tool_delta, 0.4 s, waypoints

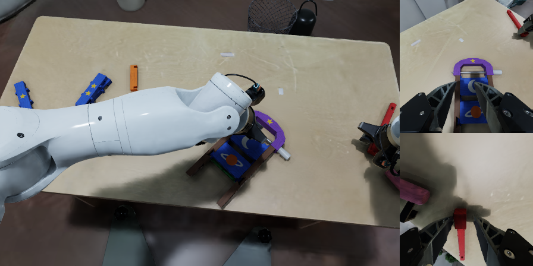R 474 726 293, 14 97 21, -83 0 55, 39. L 114 635 318, 35 87 35, 70 0 -72, 34. Camera 745, 0 91 41, 100 0 0

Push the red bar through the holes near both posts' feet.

R499495503501500500461 L500500500500501500501
